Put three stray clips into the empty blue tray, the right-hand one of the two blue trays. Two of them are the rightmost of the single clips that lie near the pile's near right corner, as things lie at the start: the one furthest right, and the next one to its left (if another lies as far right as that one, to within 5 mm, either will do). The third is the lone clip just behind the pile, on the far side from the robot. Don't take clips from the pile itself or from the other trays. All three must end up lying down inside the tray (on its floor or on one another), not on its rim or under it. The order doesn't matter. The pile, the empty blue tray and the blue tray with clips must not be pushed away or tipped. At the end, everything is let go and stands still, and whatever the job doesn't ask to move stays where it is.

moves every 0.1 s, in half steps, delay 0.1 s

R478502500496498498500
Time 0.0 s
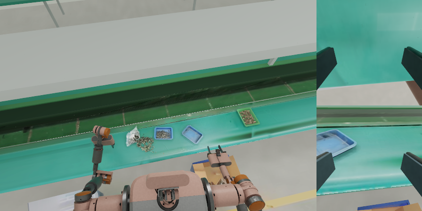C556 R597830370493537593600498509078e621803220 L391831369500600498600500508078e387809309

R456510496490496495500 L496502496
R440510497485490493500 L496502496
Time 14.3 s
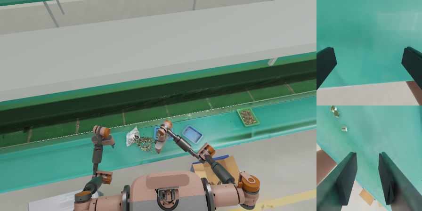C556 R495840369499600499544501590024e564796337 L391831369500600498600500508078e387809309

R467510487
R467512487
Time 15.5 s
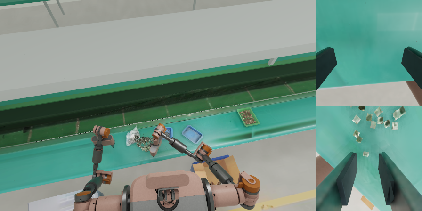C556 R486847366499600499542501591024e559794337 L391831369500600498600500508078e387809309

hold
hold
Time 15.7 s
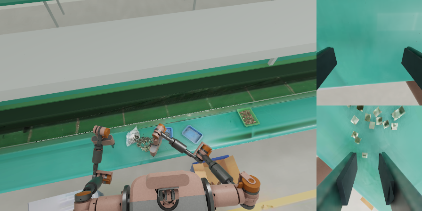C556 R486847366499600499542501591024e559794337 L391831369500600498600500508078e387809309

hold
R498504498502500500491
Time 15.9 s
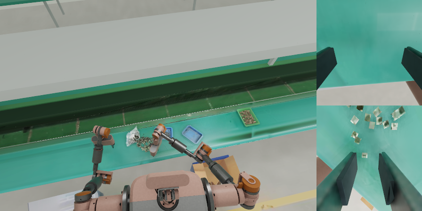C556 R486847366499600499542501591024e559794337 L391831369500600498600500508078e387809309

R496508496502500500491
R496508496
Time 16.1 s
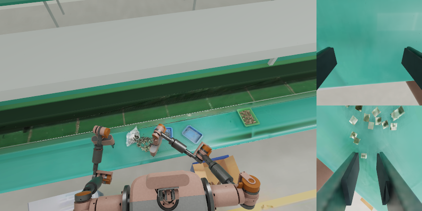C556 R486848366499600500542500591018e559794336 L391831369500600498600500508078e387809309

R498506498
R500506500
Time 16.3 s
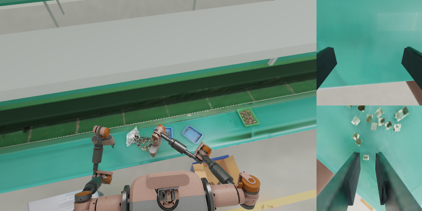C556 R485848366499600500542500591017e559794336 L391831369500600498600500508078e387809309

R500506500
R500508500e503494508
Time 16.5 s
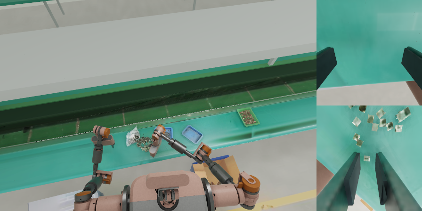C556 R485849366499600500542500591017e559794336 L391831369500600498600500508078e387809309

R500508500e505494510
R502508500
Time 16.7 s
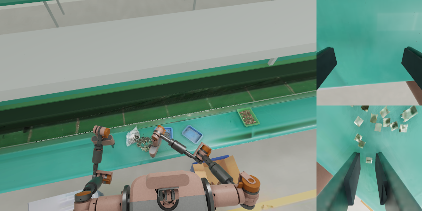C556 R484850365499600500542500591017e560794336 L391831369500600498600500508078e387809309

R500500500
R500500500
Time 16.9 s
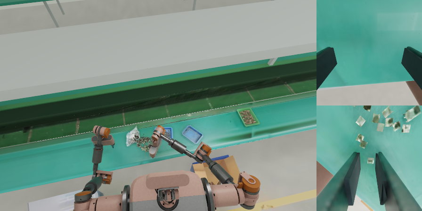C556 R484850365499600500542500591017e560794337 L391831369500600498600500508078e387809309

hold
hold
R500500500500500500483
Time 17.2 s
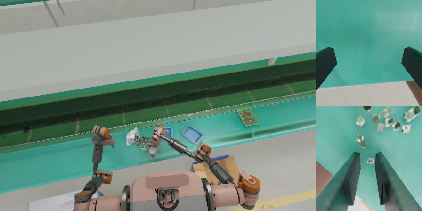C556 R484850365499600500542500591017e560794337 L391831369500600498600500508078e387809309

R500500500500500500483
hold
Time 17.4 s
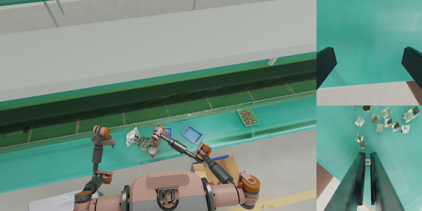C556 R484850365499600500542500591005e560794337 L391831369500600498600500508078e387809309

hold
hold
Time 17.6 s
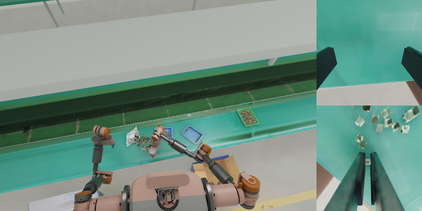C556 R484850365499600500542500591005e560794337 L391831369500600498600500508078e387809309

R500490500
R500480500
R508464505
R517450510
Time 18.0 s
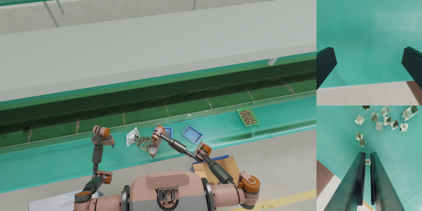C556 R485848365500600500542500591005e560793338 L391831369500600498600500508078e387809309

R513466507
R504488504
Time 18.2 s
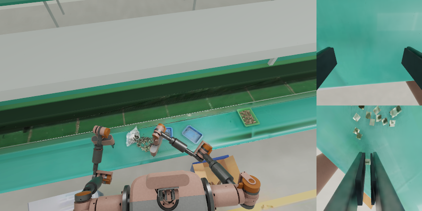C556 R487843367500600501542499591005e561792339 L391831369500600498600500508078e387809309

hold
hold
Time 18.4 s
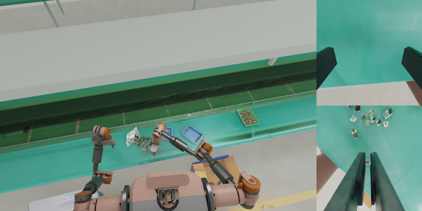C556 R487843367500600501542499591005e561792339 L391831369500600498600500508078e387809309

hold
R519494508
R537488517
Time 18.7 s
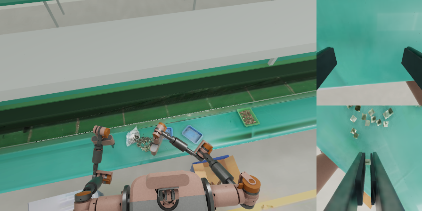C556 R488842367499600501542499591005e562792340 L391831369500600498600500508078e387809309

R552488527
R558490531
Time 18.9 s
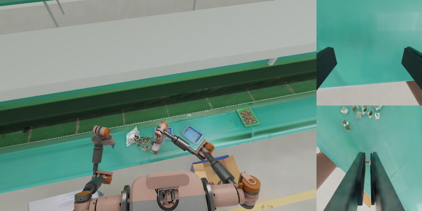C556 R492841369499600501542499591005e565792341 L391831369500600498600500508078e387809309

R562494531
R563496532
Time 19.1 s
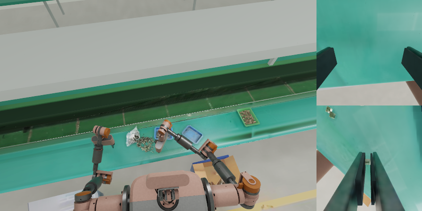C556 R498840372499600501542499591005e570793342 L391831369500600498600500508078e387809309

R563498532
R563498532
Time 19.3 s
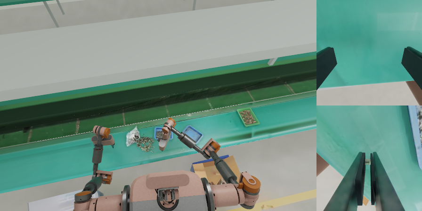C556 R505840376499600501542499591005e576794344 L391831369500600498600500508078e387809309

R562500529
R562500529
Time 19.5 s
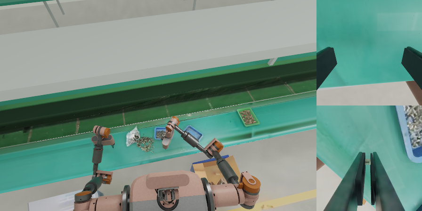C556 R512840379499600501542499591005e581794345 L391831369500600498600500508078e387809309

R564500530
R563500532e538510497
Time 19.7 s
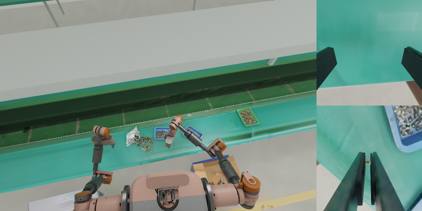C556 R518840382499600501542499591005e586795346 L391831369500600498600500508078e387809309

R562500531e535510495
R560500529
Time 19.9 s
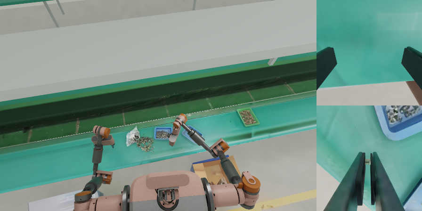C556 R524840385499600501542500591005e590795345 L391831369500600498600500508078e387809309

R564500530
R564500530
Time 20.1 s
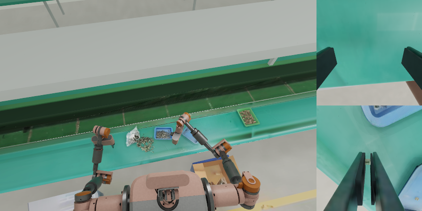C556 R529840387499600501542499591005e593796345 L391831369500600498600500508078e387809309

R563500532
R562500531e529504494
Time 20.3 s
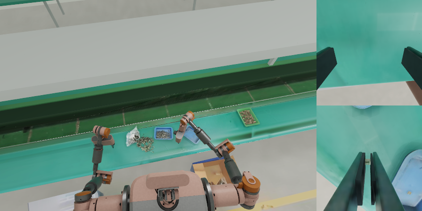C556 R535840390500600501542499591005e597796346 L391831369500600498600500508078e387809309

R562500529e527506494
R562502529
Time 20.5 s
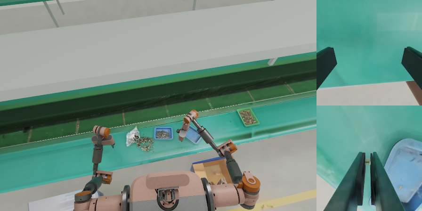C556 R541840393499600501541499591005e601796345 L391831369500600498600500508078e387809309

R564502530500500498496
R562502529
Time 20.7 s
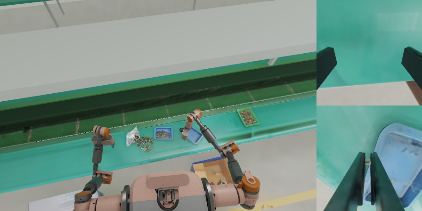C556 R547840396500600501542499591005e604796345 L391831369500600498600500508078e387809309

R537502517
R533508515
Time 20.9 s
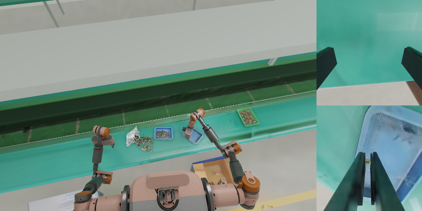C556 R553841398501600500542499591005e607796345 L391831369500600498600500508078e387809309

R535512517e509508491
R535512517e505510490
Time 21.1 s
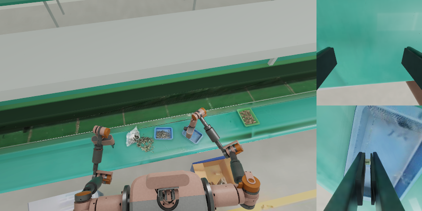C556 R557841401500600501541499591005e609796345 L391831369500600498600500508078e387809309

R521506512
R512514505
